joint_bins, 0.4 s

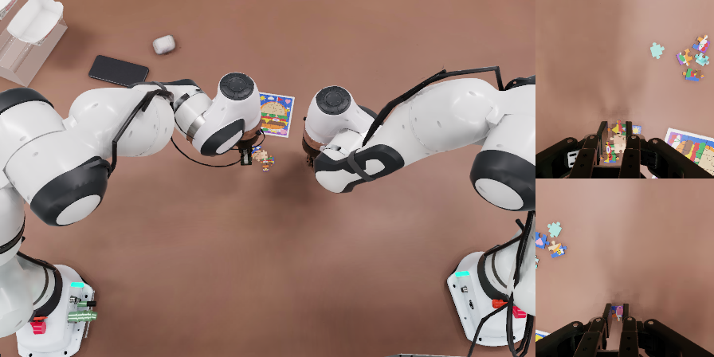R joints 55 20 -4 -136 2 159 135, 329 -118 28, 4 1 -100, -99 -10 -4, 17. L joints -62 28 6 -120 -7 150 -142, 351 53 38, 1 -1 -100, 100 4 1, 22. Camera -187 17 1302, 34 -1 -94, -3 -100 0

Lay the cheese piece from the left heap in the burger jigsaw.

131 129 128 128 128 128 135 50 122 131 129 132 127 127 116 65
